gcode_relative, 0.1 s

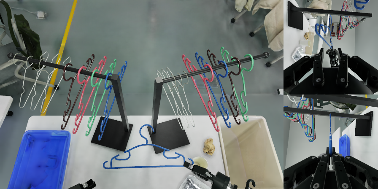R 310 -197 341, 49 86 -14, 1 -17 -99, 6. L 233 189 336, 55 -84 -4, 9 1 100, 39. Camera 159 -25 1223, 48 2 -88, 2 -100 -1

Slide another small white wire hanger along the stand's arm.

T1 G91 G1 X0.9 Y4.4 Z-1.6 A1.2 B1.1 C0.4 S0.0
T2 G91 G1 X0.4 Y0.2 Z0.2 A0.0 B0.0 C0.0 S39.6
